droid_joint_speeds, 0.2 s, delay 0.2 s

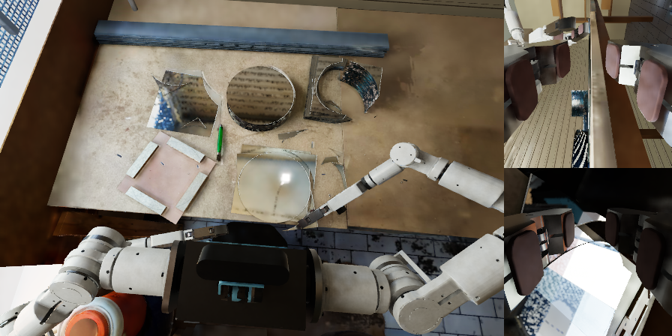R joints 32 48 -42 -105 -19 -63 -10, 203 -221 32, -43 60 -68, -38 56 74, 49. L joints 129 46 -55 -102 29 -50 65, 146 98 5, 25 -97 1, 3 0 -100, 51. Camera 68 -9 1088, 31 2 -95, 8 -100 1

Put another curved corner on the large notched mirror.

[-0.13, 0.18, 0.06, 0.29, -0.02, -0.36, -0.25, 0.50, 0.00, 0.00, 0.00, 0.00, 0.00, 0.00, 0.00, 0.50]
